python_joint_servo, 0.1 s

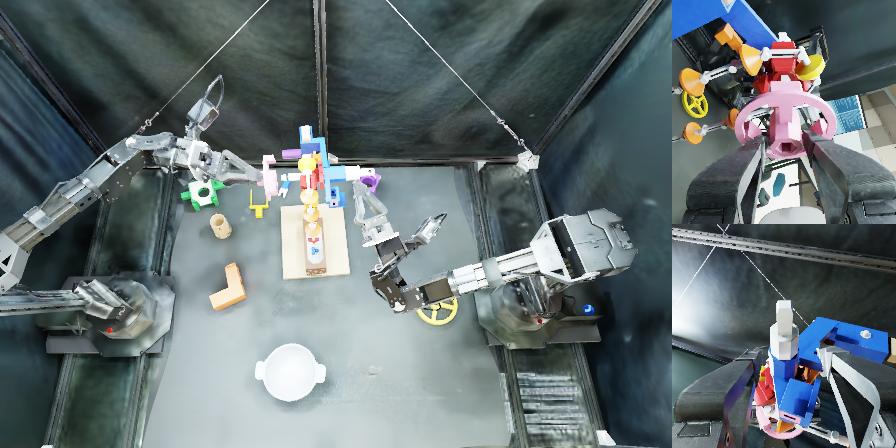R joints 8 3 27 -113 91 -154, 138 -65 373, 88 32 36, 37 1 -93, 42. L joints 53 -21 28 -86 61 25, 151 114 387, -17 -98 -10, -37 -3 93, 25. Camera -251 -6 1043, 43 -2 -90, -2 -100 2
right.servo_j([0.135, 0.056, 0.473, -1.981, 1.591, -2.686])
right.gripper.move(0.042)
left.servo_j([0.923, -0.368, 0.495, -1.509, 1.070, 0.442])
left.gripper.move(0.025)

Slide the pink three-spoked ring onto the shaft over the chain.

right.servo_j([0.109, 0.057, 0.444, -1.994, 1.565, -2.689])
right.gripper.move(0.043)
left.gripper.move(0.012)
